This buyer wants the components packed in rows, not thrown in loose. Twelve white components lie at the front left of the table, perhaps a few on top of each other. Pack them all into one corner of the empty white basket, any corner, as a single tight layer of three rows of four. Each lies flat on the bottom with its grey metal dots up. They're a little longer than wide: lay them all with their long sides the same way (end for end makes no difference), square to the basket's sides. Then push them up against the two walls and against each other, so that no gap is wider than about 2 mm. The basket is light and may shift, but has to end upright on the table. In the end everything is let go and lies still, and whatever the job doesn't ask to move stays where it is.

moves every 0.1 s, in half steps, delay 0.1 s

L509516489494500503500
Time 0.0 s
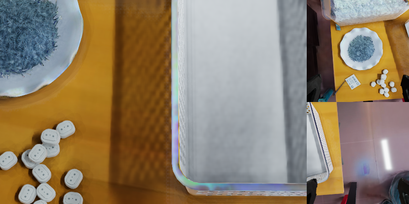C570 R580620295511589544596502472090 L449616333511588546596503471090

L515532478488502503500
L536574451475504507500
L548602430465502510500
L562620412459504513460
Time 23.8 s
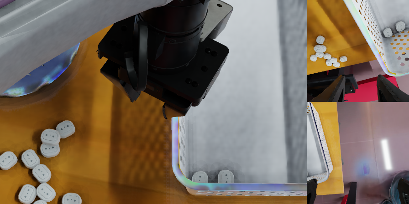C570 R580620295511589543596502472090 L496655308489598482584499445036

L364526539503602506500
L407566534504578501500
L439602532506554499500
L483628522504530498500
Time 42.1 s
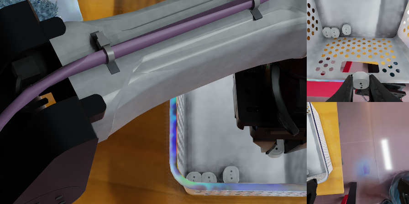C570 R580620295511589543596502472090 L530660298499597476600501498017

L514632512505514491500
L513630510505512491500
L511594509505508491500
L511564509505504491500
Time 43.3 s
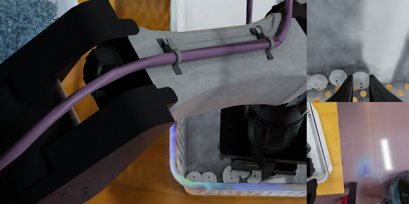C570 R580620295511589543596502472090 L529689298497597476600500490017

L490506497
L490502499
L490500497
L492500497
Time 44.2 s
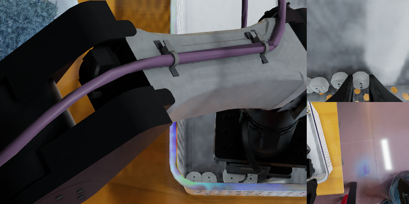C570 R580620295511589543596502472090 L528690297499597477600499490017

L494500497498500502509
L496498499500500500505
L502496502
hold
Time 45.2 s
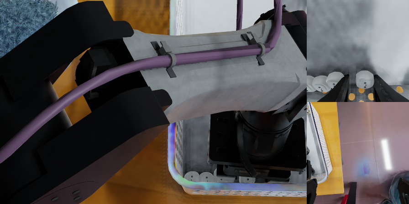C570 R580620295511589543596502472090 L526689296496597476599502490026

L500350514502480502500
L502332520504474501500
L476356519506464503500
L452384518504456503500
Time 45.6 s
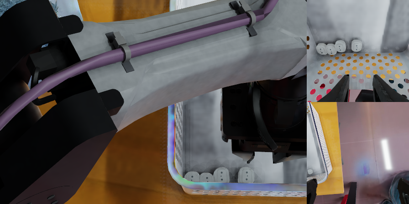C570 R580620295511589543596502472090 L529669299501598478600499496026

L408434519507436507500
L384468526511418505500
L360498527513408506500
L363506533517404504500
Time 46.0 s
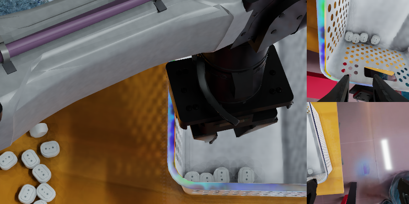C570 R580620295511589543596502472090 L513658301503598482597502526026

L372520540520404502500
L376532544520404502500
L387558546521404503500
L395574547519404506500
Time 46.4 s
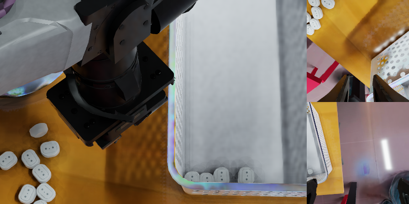C570 R580620295511589543596502472090 L487662303505599490574503567026

L417586545517412506500
L430588541515422506500
L456566536513442504500
L473544529512460502500
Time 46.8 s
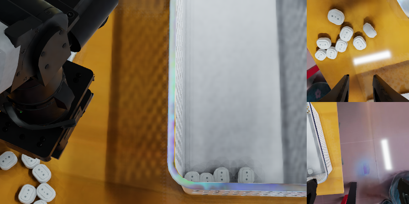C570 R580620295511589543596502472090 L470676305501600494539505592026

L493520527510476499500
L501510522508486499500
L502504518506490499500
L502502514504492500500
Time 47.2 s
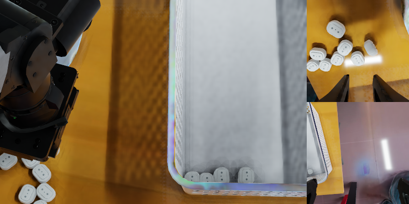C570 R580620295511589543596502472090 L468680306502600497529502596026

L501502510502494500500
L499502510502494502500
L499502508
L501502506
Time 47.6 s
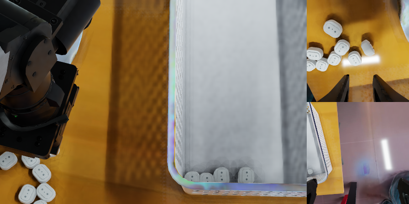C570 R580620295511589543596502472090 L468680307502600498527501596026

L500502504
hold
hold
hold
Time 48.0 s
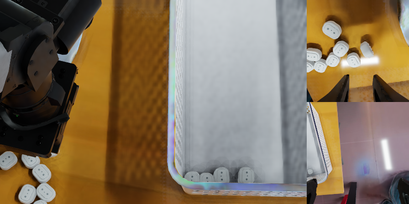C570 R580620295511589543596502472090 L468680308501600499526501597026

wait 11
L498498498500512500500
L496498497500524500500
L491496493500554500500
L485492492498580500500
L480492488498596500500
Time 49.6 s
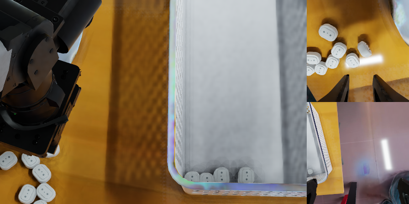C570 R580620295511589543596502472090 L468680308501600499538501592026

L478490485498604500500
L478490485500608498519
L478492483500610498519
L475498479498610500511
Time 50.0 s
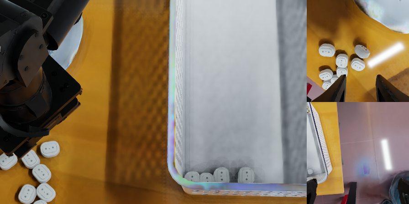C570 R580620295511589543596502472090 L466679308501600499576500565039

L475502475498612502500
L474506473496610502500
L473506477498610502500
L473508479498610502500
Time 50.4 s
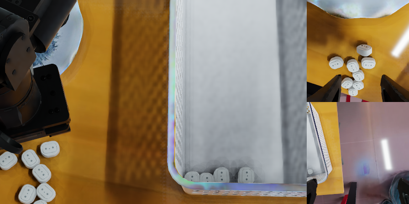C570 R580620295511589543596502472090 L464679307500600499598500520044

L473510479498610500500
L475510479500612500500
L477512481500612500500
L480512482500610500500
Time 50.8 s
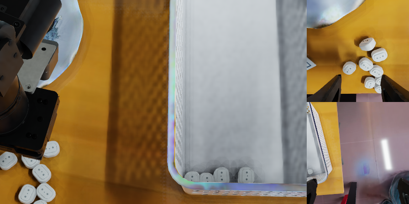C570 R580620295511589543596502472090 L460680305499600498595500470044

L480514486500608500500
L482516488502598500500
L485516490502590498500
L489512491504566498500
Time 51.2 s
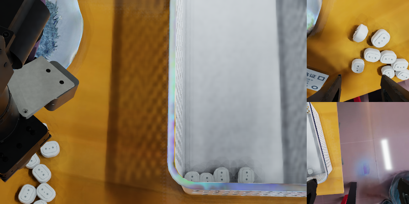C570 R580620295511589543596502472090 L458682303497600497570500429044

L493510495501546496500
L498506496503528496500
L500506498503516496500
L501506496501510496500
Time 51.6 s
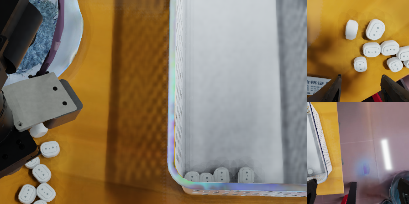C570 R580620295511589543596502472090 L456682302497600498553500415044

L501504496501506496500
L501504496
L501504496
hold
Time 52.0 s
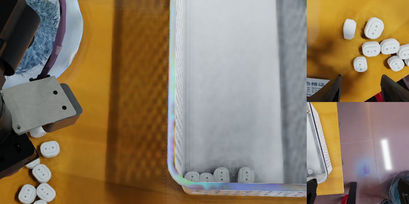C570 R580620295511589543596502472090 L456683302497600499550500414044

hold
hold
hold
hold
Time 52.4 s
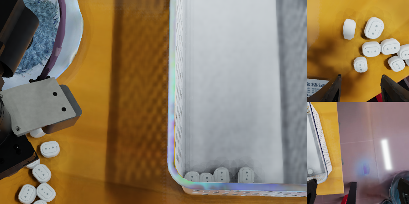C570 R580620295511589543596502472090 L456683302498600499550501413044

hold
L502510500
L504520501502500500500
L502526502
L502528502
L502528504
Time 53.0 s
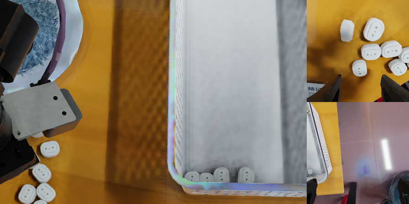C570 R580620295511589543596502472090 L456686302498600500550501413044

L502526504
L502524504
L502524502
L502518500
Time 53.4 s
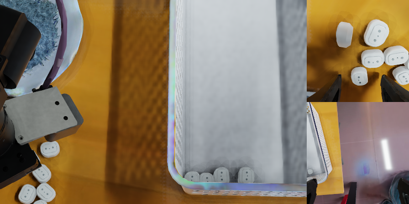C570 R580620295511589543596502472090 L456689302498600500550501413044

L502510498498500502500
L502504500
hold
L500502500496498502467
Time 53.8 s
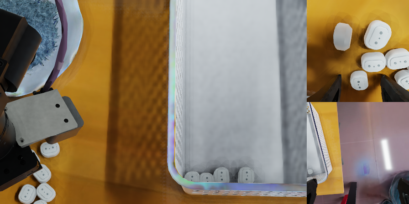C570 R580620295511589543596502472090 L456690302499600501550501413044

L500502500496498502467
L500502500498500502481
L502500502498500500495
L500500502498498500495
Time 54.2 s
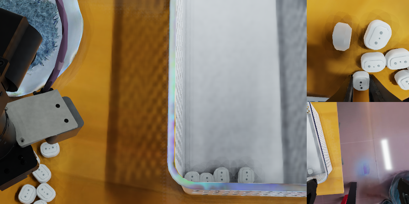C570 R580620295511589543596502472090 L456691302498600500550501413017

L500500502498498500495
L500500502500500500505
hold
L500482496498500500500
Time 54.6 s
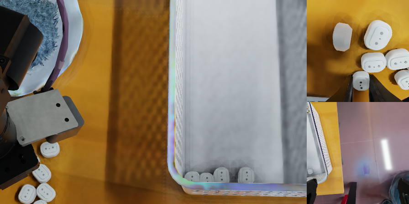C570 R580620295511589543596502472090 L456691302498600499550500414017

L499462492496498502500
L510420487494478503500
L524386483495460505500
L546358484497440504500
L560350478495426505500
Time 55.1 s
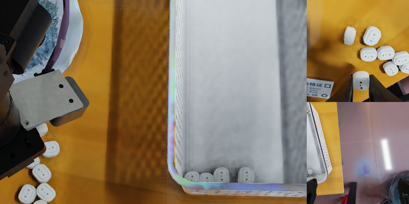C570 R580620295511589543596502472090 L460679303498600500558501418017

L588372479493418505500
L611394482492412503500
L631444482490412503500
L641474487492412503500
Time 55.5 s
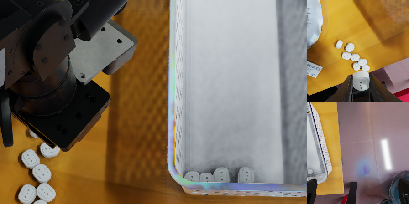C570 R580620295511589543596502472090 L479659305500600501580501440017

L648494490494414503500
L653500497496418502500
L643500500500426502500
L633498502500434502500
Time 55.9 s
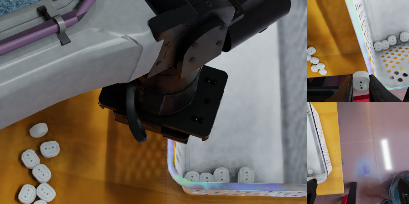C570 R580620295511589543596502472090 L505658304499600498596500471017

L595498500500450502500
L563496500500466502500
L520496498499478504500
L500494496499488506500
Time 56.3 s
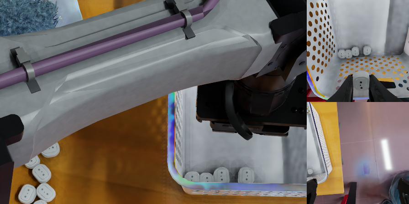C570 R580620295511589543596502472090 L523659304502600498600498493017

L491494495499494506500
L491494495499496506500
L492496497
L494496497
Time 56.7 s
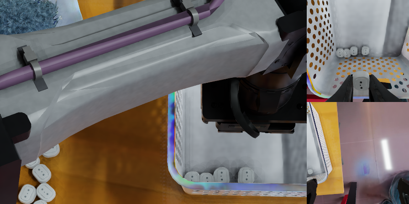C570 R580620295511589543596502472090 L523659304501600498600499497017

L494496497
L496498499
hold
hold
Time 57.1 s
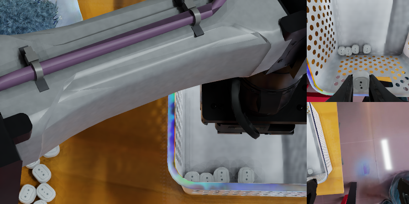C570 R580620295511589543596502472090 L522658303499600497600501497017

hold
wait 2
L503516506504504498500
L507532507503506496500
L512574513505510493500
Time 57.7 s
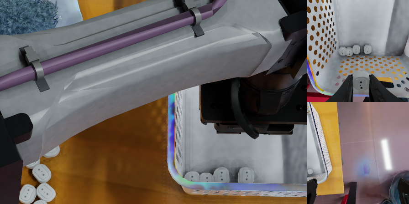C570 R580620295511589543596502472090 L522659304499600498600501497017

L516610518505514491500
L514626516505514491500
L512626515505512491500
L511592511505510491500
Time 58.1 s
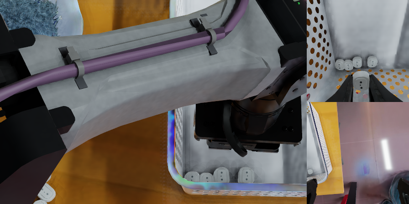C570 R580620295511589543596502472090 L521675303497600497600502493017

L509562509505506491500
L511540509505504491500
L507534505503504494500
L502534502
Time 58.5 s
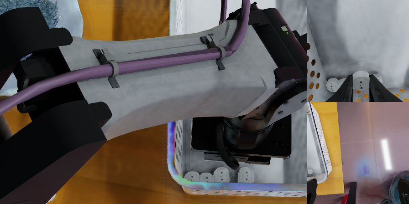C570 R580620295511589543596502472090 L522684304499600498600501491017

L498534498
L494526497
L494520497
L492514497
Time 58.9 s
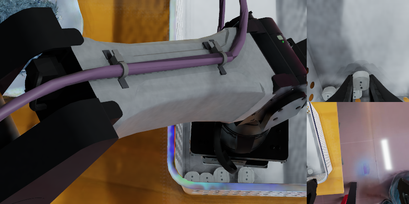C570 R580620295511589543596502472090 L522688304500600499600500491017

L490512497
L490508497
L492506499
L496502500
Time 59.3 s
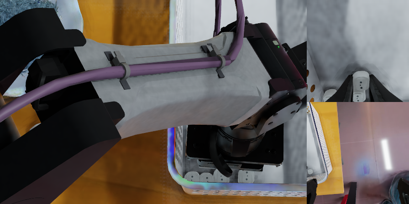C570 R580620295511589543596502472090 L521689303499600498600501491017

hold
L496500500
L496500500
L496498500500502500514
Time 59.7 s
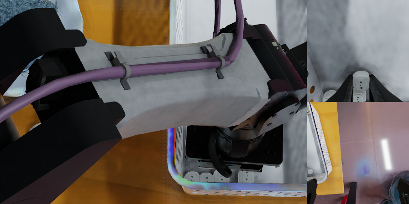C570 R580620295511589543596502472090 L521690303499600498600501491017

L498498500500502500509
L500496500500502500505
hold
L500496502
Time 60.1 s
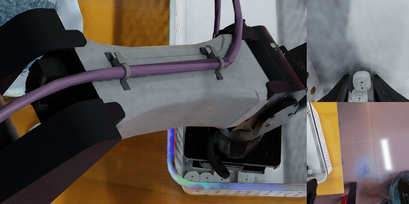C570 R580620295511589543596502472090 L520690303499600498599501490026

L500496502
L500496502
L498480500
L496462500498502502500
L492420501497514504500
L491384505495526507500
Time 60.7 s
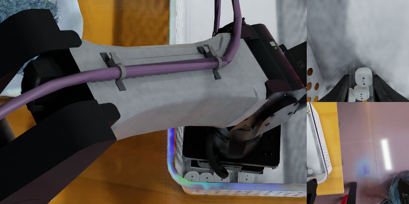C570 R580620295511589543596502472090 L520688303498600498599502488026

L493356509497538504500
L489346509496544502500
L472376501497552504500
L457408495497558506500
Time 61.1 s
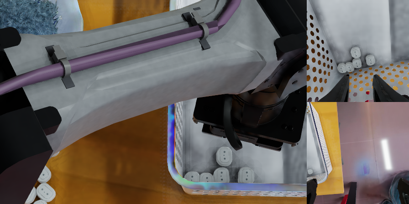C570 R580620295511589543596502472090 L523666305502600500596498471026

L438448484497576508518
L433468482499590506518
L423486477499600504511
L414498472498604502500
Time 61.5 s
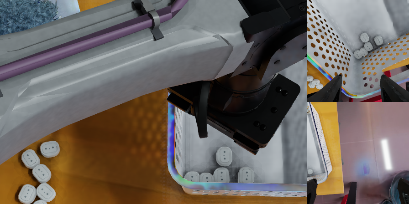C570 R580620295511589543596502472090 L516657303500600499579499439043

L410508471498606502500
L414510470500608500500
L422510475502608498500
L427512477501608496500
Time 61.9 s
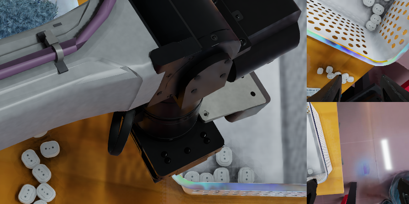C570 R580620295511589543596502472090 L500658297497600498540500408043

L433520480501608496500
L435526482501608496500
L441536483501610496500
L448542484501610496500
